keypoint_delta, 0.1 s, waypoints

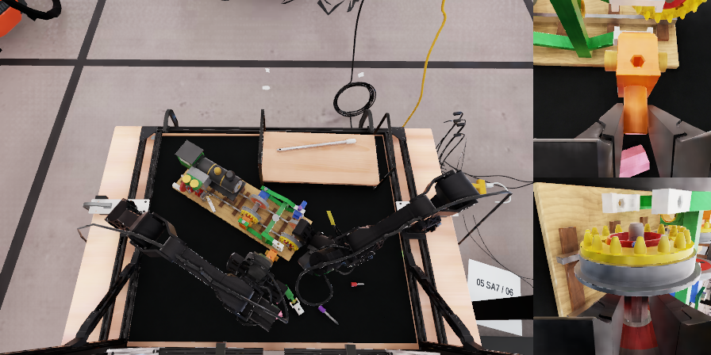R 83 969 243, -66 62 43, -52 -79 33, 16. L -14 982 152, 34 76 54, 84 0 -54, 15. Camera 1043, -1 91 41, 100 1 0

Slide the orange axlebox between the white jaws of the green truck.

R493504502491487505507512494 L499500500489500507513500491
